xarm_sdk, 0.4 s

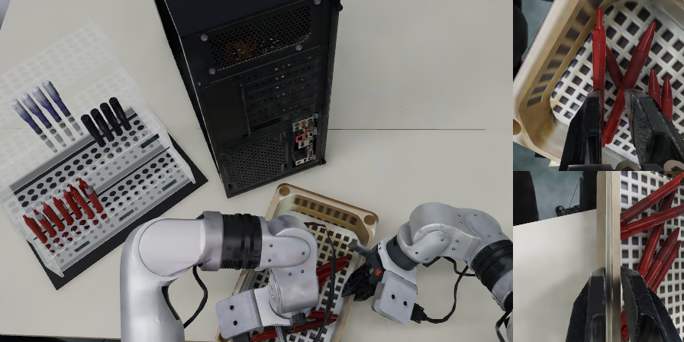R 213 -76 76, -33 56 -76, 29 83 49, 9. L 168 27 91, -4 10 -99, 96 29 -1, 17. Camera 20 3 868, 45 8 -89, 5 -100 -7
right.set_servo_cartesian([213.1, -75.8, 75.5, 147.4, -25.7, 176.2])
right.set_gripper_position(90)
left.set_servo_cartesian([168.4, 27.3, 91.5, -179.5, -6.3, 106.7])
left.set_gripper_position(184)

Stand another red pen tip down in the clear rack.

right.set_servo_cartesian([213.2, -76.0, 75.4, 147.5, -25.7, 176.1])
right.set_gripper_position(0)
left.set_servo_cartesian([156.0, 22.5, 97.1, -179.9, -6.1, 106.7])
left.set_gripper_position(183)
